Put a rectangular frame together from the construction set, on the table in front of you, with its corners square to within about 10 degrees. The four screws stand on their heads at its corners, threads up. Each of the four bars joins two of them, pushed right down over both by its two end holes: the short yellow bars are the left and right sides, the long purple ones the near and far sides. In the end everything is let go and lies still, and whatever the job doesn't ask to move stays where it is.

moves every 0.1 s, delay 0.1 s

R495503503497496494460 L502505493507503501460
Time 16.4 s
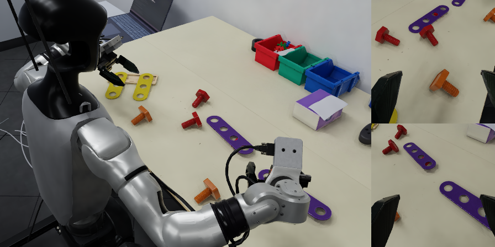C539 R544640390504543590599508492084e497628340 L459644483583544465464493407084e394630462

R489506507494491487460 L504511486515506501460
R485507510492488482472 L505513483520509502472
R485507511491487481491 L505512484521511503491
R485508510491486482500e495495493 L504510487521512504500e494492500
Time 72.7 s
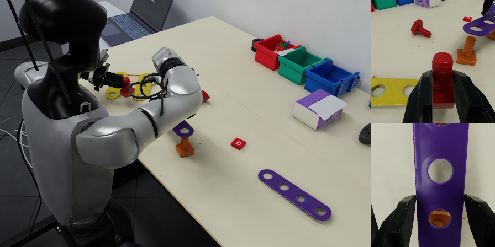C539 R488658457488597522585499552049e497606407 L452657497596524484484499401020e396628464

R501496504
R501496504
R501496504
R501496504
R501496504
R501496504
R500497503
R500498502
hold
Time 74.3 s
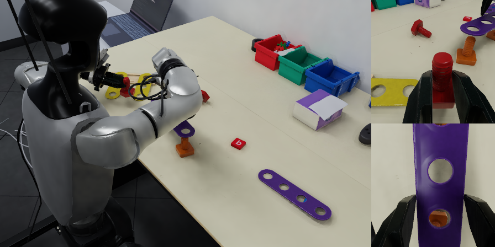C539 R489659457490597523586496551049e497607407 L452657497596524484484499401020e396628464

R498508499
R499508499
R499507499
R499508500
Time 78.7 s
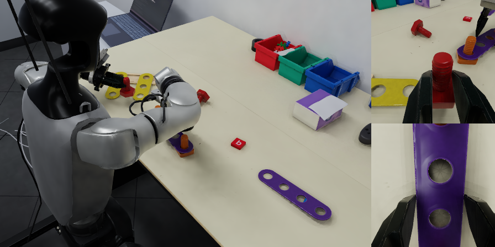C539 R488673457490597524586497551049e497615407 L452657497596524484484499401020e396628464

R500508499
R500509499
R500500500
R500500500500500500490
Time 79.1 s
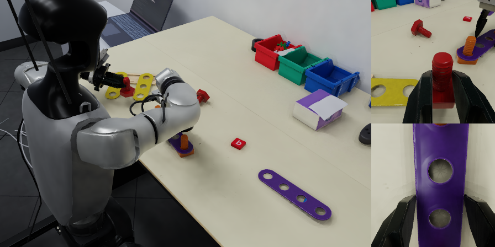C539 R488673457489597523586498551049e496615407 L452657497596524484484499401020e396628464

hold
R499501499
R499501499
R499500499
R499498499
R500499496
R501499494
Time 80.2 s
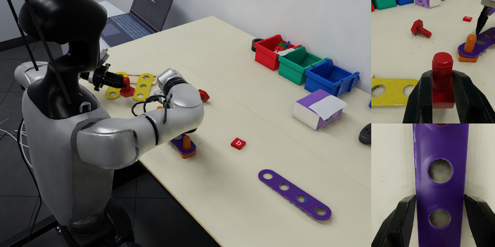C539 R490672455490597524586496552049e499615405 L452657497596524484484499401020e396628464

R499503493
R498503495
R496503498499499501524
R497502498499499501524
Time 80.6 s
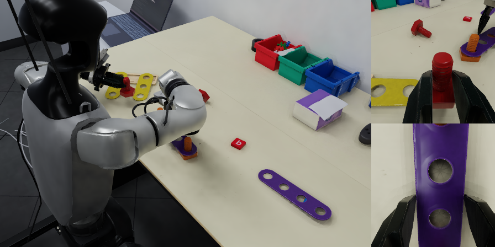C539 R490672454490597524585496552050e500615404 L452657497596524484484499401020e396628464

R498502498499500501520 L515499496499502499490
R498501498 L529497492497504498490
R498501498 L538497488496506497490
R498494498 L539501485496507498490
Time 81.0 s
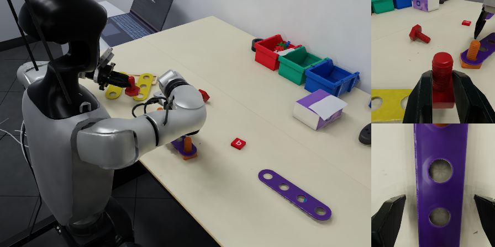C539 R490672454490597524585496553071e500615404 L458656496596521481481499402020e398629465

R498486498 L539503484497507499490
R497481498 L539503484498507500490
R505478495500502503500 L538503482498507500490
R512475491501505504500 L538503480499507501490
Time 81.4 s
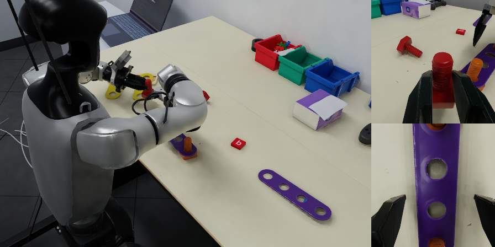C539 R490668454490597524585496552071e501612404 L472656491595518474474496404020e405631466

R517474489502506505500 L537503480499507501490
R521483487503508505468 L537501478500507502490
R527493485504510505468 L537501477500507502490
R531499483505512506480 L536500476500507503490
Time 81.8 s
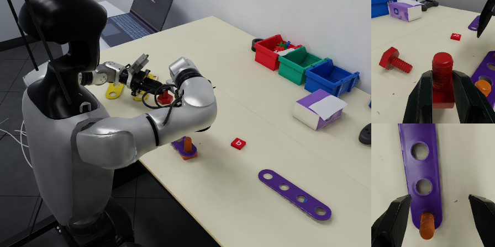C539 R499661450490595528590497543052e505608398 L484657485593519467467495406020e412633468

R530501483506513505500 L537499474501508503490
R530500484507513504500 L537499472501507503490
R528500486507513503500 L535499472502507503490
R527500487507513502500 L534498470502507503490
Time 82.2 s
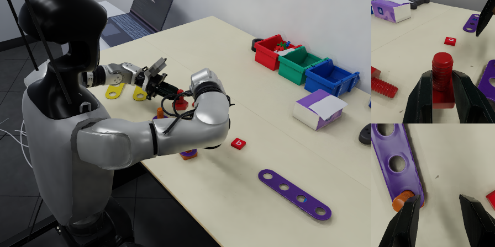C539 R512661443491593536596499527041e510610387 L496657477589522461461494408020e419633468

R526500486507513501500 L534497469503507504490
R526500486507513501500 L533497468503507504490
R525500486508513500500 L532497468504506504490
R524500486508513500500 L531496466504506503490
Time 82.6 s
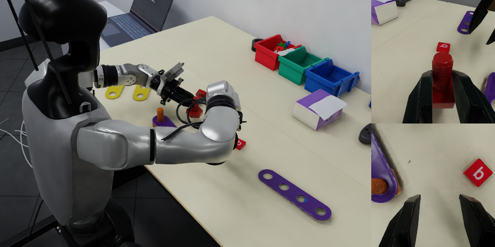C539 R522662437498590543600498510041e512612379 L507657468585528456456494411020e427633468

R523500486508513500500 L530496466505506503490
R522499486508514500500 L530498465505506503490
R522500485508514500500 L529502465506506503490
R521499485508514500500 L527504466506505502490
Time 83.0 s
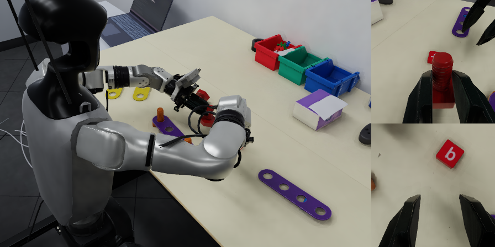C539 R531663431507587549600497492041e513615371 L517657458581533452451495413020e435633466

R523499483509516500500e496511478 L519510477506504501490
R526500479510518499500e494512476 L512513486504503500490
R519497485508513499500 L507508493503502499490
R521495484508514498500 L506502493502502498490
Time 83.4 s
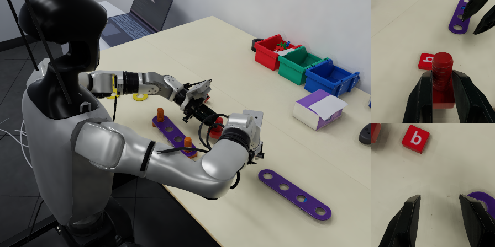C539 R540665423518583553596497472041e511618363 L522662452579538452449497414020e441634463

R521498480508516499500 L504499492502503498490
R517500482506513499500 L504498492502503498490
R518498482506514499500 L504497493501502498490
R521499476507517499500 L504496492
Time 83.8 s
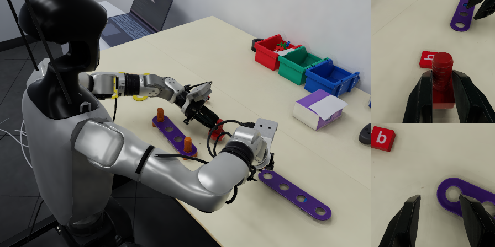C539 R546666417528579555590498457041e509619357 L522664452579539453449498414020e442635462

R517500478505515500500 L504495492
R517498480505514499500 L504494493501503498490
R515498480505514499500 L504494493501503498490
R516501475504515500500 L504494493501503498490
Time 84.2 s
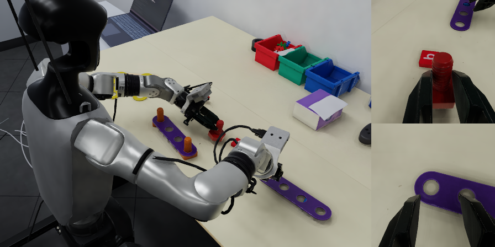C539 R552666409538576553581499442041e508620353 L522664452579539453450498414020e442635462

R511498485503510500500 L504493492501503498490
R509498489503508500500 L504493492501503498490
R507500486502508500500 L504493492501503498490
R508501484501508500500 L504493492501503498490
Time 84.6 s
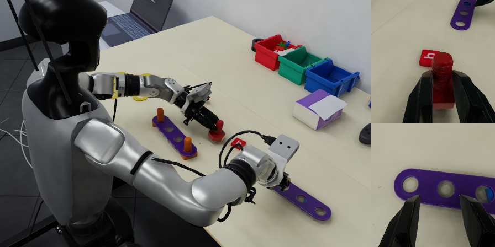C539 R556667404545574550574501432041e506620351 L522664452579539453450498414020e442635462

R507500487501507499500 L504493492501503498490
R506500489501506500500 L504493492501503498490
R505500490501506500500 L504494494
R504499492501504500500 L503496496
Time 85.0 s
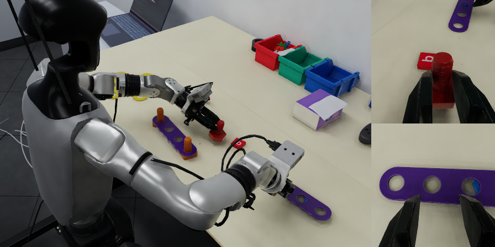C539 R558667400549573547569501427041e506621349 L523663451579538452448499414020e442635462

R504500491501504500500 L501498498
R504501490501504500500
R503501492501504500500
R502500494
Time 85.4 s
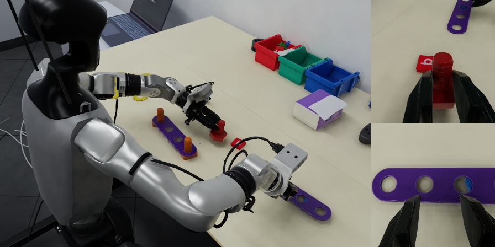C539 R559668398551573546566501425041e505621349 L523663450579538451447499415020e442634462

R501499496
R500499497
R500500496
R500500496
R500500496
R500500497
R500500497
R500500497
R500500497
R500500497
R499500497
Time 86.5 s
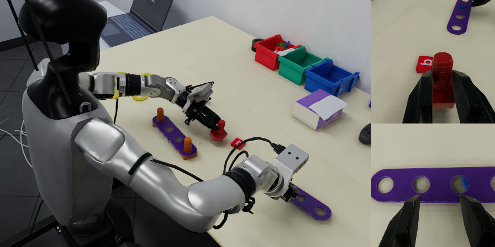C539 R560668398552572545565501424041e505621348 L523663450579538451447499415020e442634462

hold
hold
hold
hold
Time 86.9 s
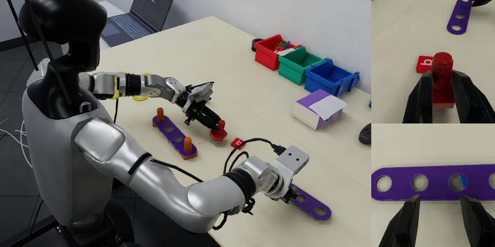C539 R560668397552573545564502423041e505621348 L523663450579538451447499415020e442634462

hold
hold
hold
R505510506 L502505501
R510520512 L505510502
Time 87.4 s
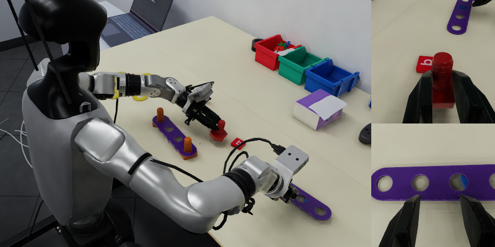C539 R560668397552572545564502423041e505621348 L523663450579538451447499415020e443634461

R512523510 L504512503
R510520504497501500500 L501512503
R508515502 L499510502
R506513503 L499509500
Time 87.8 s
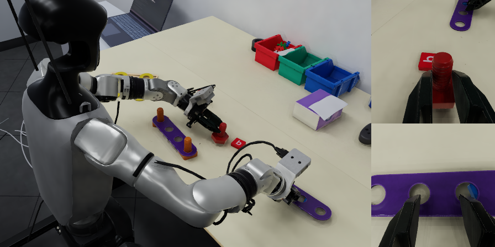C539 R563674401553572545563502422041e506625354 L524666450579537451447500415020e445635460

R503509501499500500460 L499507500
R500508500498499501460 L499505500
R497507500498499501470 L499503499500500501523
R496507500498499502470 L499503498500500501523
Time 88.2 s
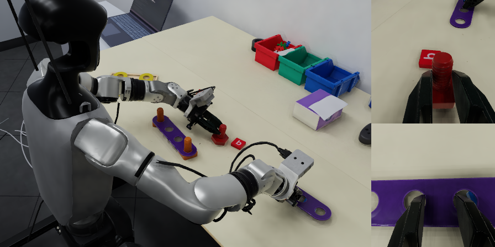C539 R565674401554571545562502422031e507626356 L524667451579538451448500415021e446635459

R496507500498499502471 L499503498500500500519
R495508500 L499503500
R496501500 L497493501
R496494500 L495483502
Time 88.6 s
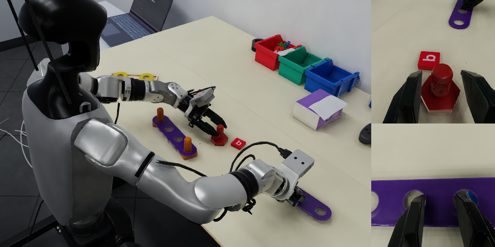C539 R565674401554571545563502422031e507626356 L524667450579537451447501415041e445635459

R499480512496501500490 L488473511498496501500
R505467524494504497490 L483470519496492500500
R500468535496505497490 L480481528495487499500
R490479535497506500490 L482491529494485498500
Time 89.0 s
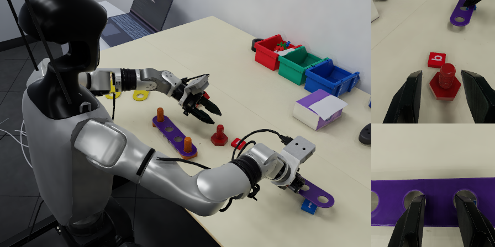C539 R567665408558572539559496420031e509623360 L519658458582538458454500411041e437633465

R487486531498506502490 L486498528495486498500
R477485524504504504490 L486499532496483498500
R467487516509503507490 L485501535496480499500
R473489511509501506490 L488501525496484500500
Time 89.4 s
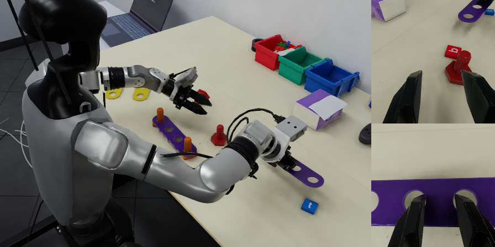C539 R561662415558574535554498416031e510624365 L515659467589536471470497405041e430635467

R482488512507499503490 L491499522497484500500
R489491508505500502490e497509501 L490501524497481500500
R491495505503499501490e497510502 L488503528497477501500
R495496505 L489502525497476501500
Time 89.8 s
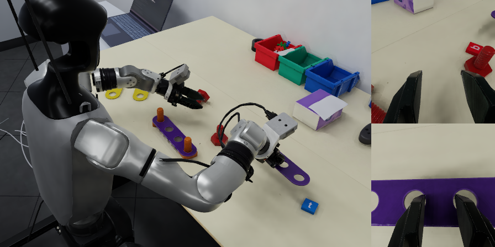C539 R555660417554574540552508415031e509626362 L511659475593536489490495401041e424636466

R500495503 L491501522498476502500
R499498503 L491502520498475503500
R498499504 L492503517498476503500
R498499504 L492504514498476503500
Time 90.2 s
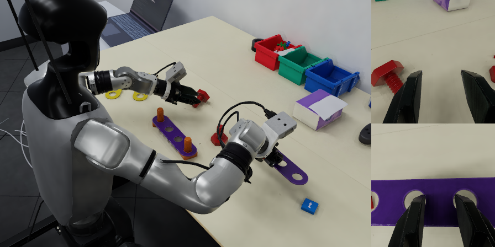C539 R555659417554574541552509415031e508628362 L509660482591538515519494402041e422639465

R498499504 L493505514499476503500
R498499504e499506505 L493505512499476503500
R498500504e498507506 L493506511499476504500
R499499503 L493506510499476504500
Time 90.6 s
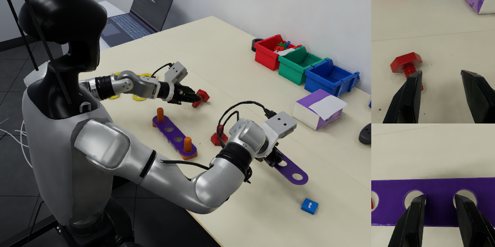C539 R555659417554574541552508415031e508628363 L507660486583540540545494411041e425643461

R500499502 L493507509500476504500
R499500503 L494504509501476504500
R499500503 L494504510501475504500
R498500503 L494504510502475504500
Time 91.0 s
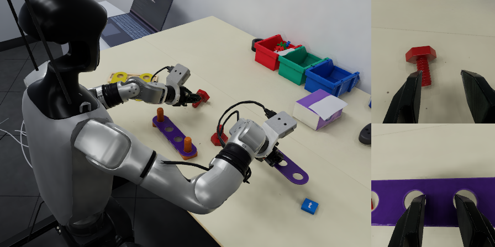C539 R555658417555573540552508415031e508629363 L506662488567544560568496427041e431646456

R498500503 L494505509502477504500
R498500504 L494505508502479504500
R498501504 L495504506502485503500
R498501504 L496504504501490503500
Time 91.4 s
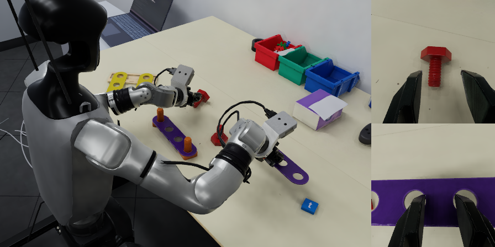C539 R555658417555573540552508415031e508629363 L506662490548545575585499447041e438647452

R498501503 L497502502501495502500
R498501503 L499502500
R498500504
R498500504
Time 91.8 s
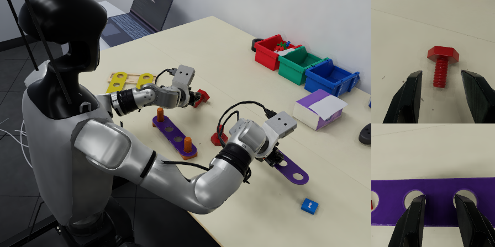C539 R555658416555573540552508415031e508629363 L505663492542546579588501453041e440646450

R498500504 L500501498
R498500504 L500501498
R498500504 L500501498
R498500503 L500501498
L500501498
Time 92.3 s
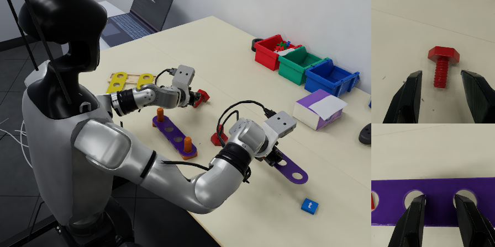C539 R555659417554573541552508415031e508629363 L505663492542545579588501453041e440646450

L500501498
hold
hold
hold
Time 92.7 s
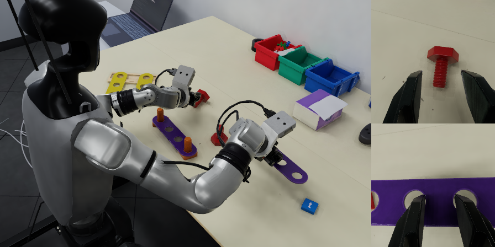C539 R554659417554573541553508415031e508629364 L505663491542545579588501453041e441647450

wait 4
L504512505
L508524510500499500500
L508529513
L507523514
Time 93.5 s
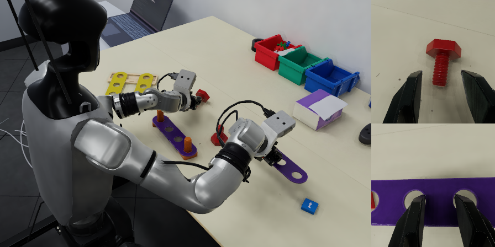C539 R554659417554573541553508416031e508629364 L506668493541546579588501453041e441646449

L506515511
L505511509
L503505506501500500460
L502501504501500499460
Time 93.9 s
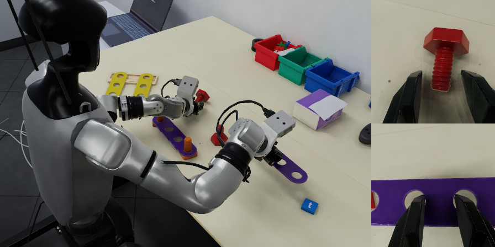C539 R554659417554573541553508416031e508629364 L507675496540546579589502454035e444645449

L502498502501500499472
L502497501501500499480
L502498501501500500480
L502498501500500500480
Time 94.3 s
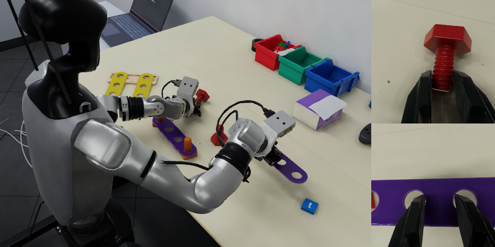C539 R554659417554573541553508416030e508629364 L507675496540545579589502454022e445645449

L502489501
L501480501
L501467499506500501490
L500459498512500504490
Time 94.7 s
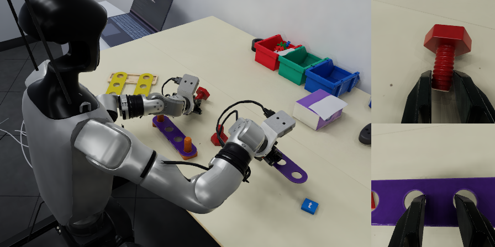C539 R554659417554573541553508416030e508629364 L507672496540545580589503454022e444645449

L500461497518500507490
L499464497522500509490
L499478498515500506490
L500487500508500503490
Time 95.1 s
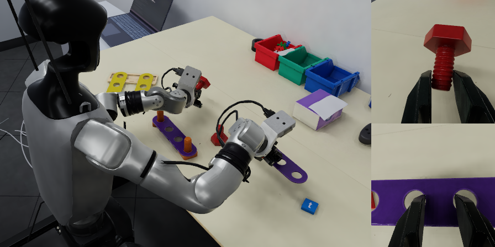C539 R554659417554573541553508416030e508629364 L507661495537533587588518456022e444644450

L501493502
L501495502
L501496502
L501497502
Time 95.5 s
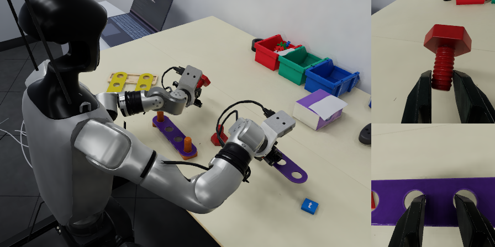C539 R554659417554573541553508416030e508629364 L507659495537530588588521457022e445644450

L501497502
L501496502
L501496501
L501496501
L501496501
L501496501
L501496502
L501496502
L501497502
L501497502
L501497501
L501497501
L501497502
L501497501
L500498501
L500498501
L500498501
L500498502
L500498502
L499492500508501503490
L498485498515502507490
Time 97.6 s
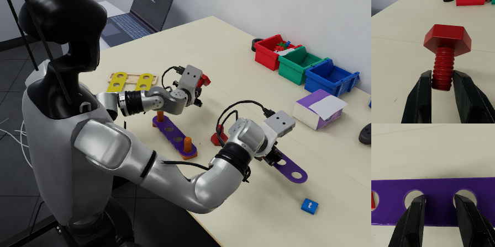C539 R554659417554573541553508416030e508629364 L507658495537529588587522457022e445644450

L498481495521503510490
L497482494522503511490
L497483494522504511490
L497484494521505511490
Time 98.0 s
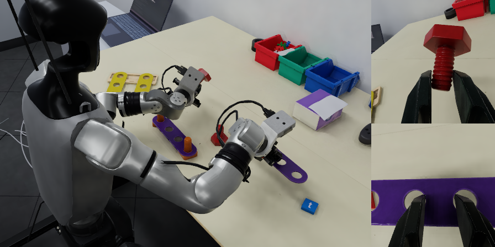C539 R554659417554573541553508416030e508629364 L507652493538512592583540460022e444644451

L497485493520506511490
L497486492520506511490
L498486493520507511490
L498487493519508511490
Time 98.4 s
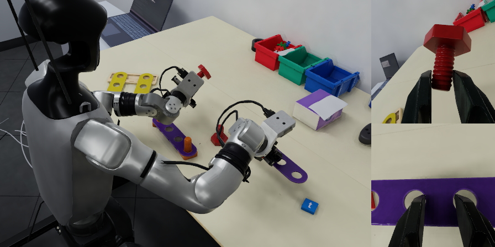C539 R554659417554573541553508416030e508629364 L506647491545496589573559466022e441644454

L498489493519509512490
L498490491518510512490
L499491492518510511490
L499492492518510511490
